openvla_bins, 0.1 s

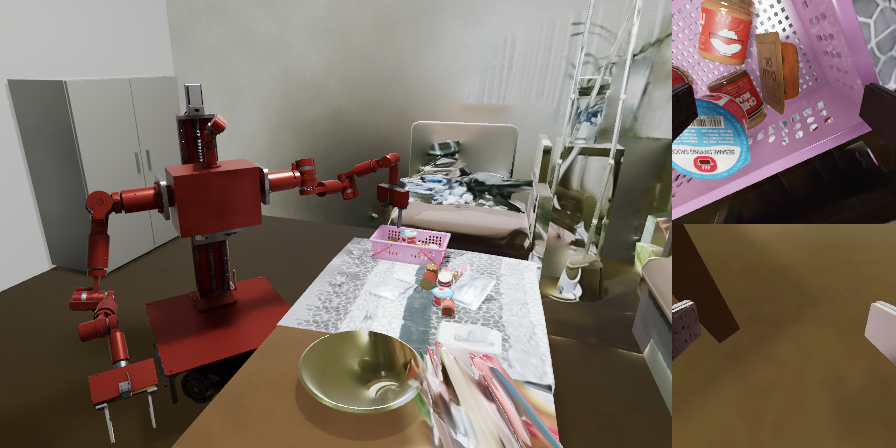R -536 547 1167, 36 85 -38, -88 17 -45, 94. L 259 -8 2073, -1 94 33, -63 -26 73, 94. Base. Head 74 42. Camera 847, 0 -94 -34

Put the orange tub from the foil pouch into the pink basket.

done
